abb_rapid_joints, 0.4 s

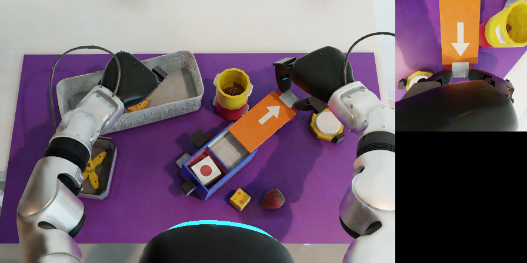R joints -62 -27 69 82 -17 -40 -13, 406 -115 66, -4 33 -94, 68 70 22, 24, tips -30 68 135, -29 99 126, -56 41 57. L joints -46 31 -45 54 58 -16 10, 397 158 25, 15 10 -98, 75 -66 5, 57, tips 7 50 133, 7 116 137, 44 42 57. Camera 13 6 855, 37 4 -93, 8 -100 -1
T_ROB_R: MoveAbsJ [-62.1,-26.8,69.0,82.3,-16.9,-40.1,-13.4], vmax, fine, tool0;
T_ROB_R: g_MoveTo 24.3;
T_ROB_R: Set_thumb [-30.3,67.5,134.7];
T_ROB_R: Set_index [-28.8,98.9,126.5];
T_ROB_R: Set_middle [-56.4,40.5,56.8];
T_ROB_L: MoveAbsJ [-46.3,31.5,-44.8,54.1,58.2,-16.4,10.3], vmax, fine, tool0;
T_ROB_L: g_MoveTo 56.8;
T_ROB_L: Set_thumb [7.2,49.9,133.5];
T_ROB_L: Set_index [7.4,116.1,136.8];
T_ROB_L: Set_middle [43.5,42.3,57.2];

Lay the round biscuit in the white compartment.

T_ROB_R: g_MoveTo 0.0;
T_ROB_R: Set_thumb [-30.2,68.0,134.6];
T_ROB_R: Set_index [-28.9,99.2,126.5];
T_ROB_L: MoveAbsJ [-46.7,30.9,-45.2,55.3,58.2,-17.0,10.7], vmax, fine, tool0;
T_ROB_L: g_MoveTo 0.0;
T_ROB_L: Set_thumb [5.1,56.2,133.0];
T_ROB_L: Set_index [6.5,110.3,136.3];
T_ROB_L: Set_middle [43.5,42.3,57.1];
